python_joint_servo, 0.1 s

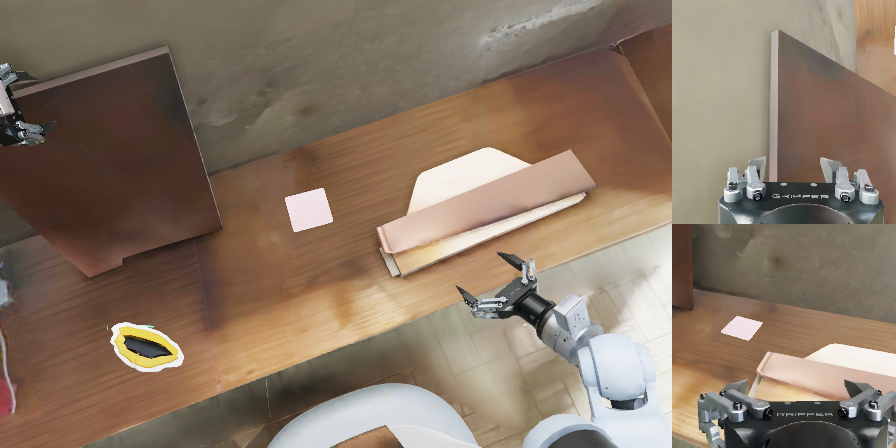R joints -113 76 71 136 18 -31 -38, 298 -322 216, 78 23 -58, 30 -95 2, 103. L joints 130 42 -123 -69 -11 17 71, 705 266 520, 56 -23 -80, -82 1 -58, 61. Camera 166 12 1183, 30 -11 -95, -35 -94 0
right.servo_j([-1.978, 1.321, 1.238, 2.382, 0.320, -0.547, -0.670])
right.gripper.move(0.103)
left.servo_j([2.277, 0.737, -2.153, -1.199, -0.196, 0.304, 1.239])
left.gripper.move(0.061)

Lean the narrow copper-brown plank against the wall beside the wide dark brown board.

left.servo_j([2.270, 0.725, -2.148, -1.217, -0.191, 0.317, 1.246])
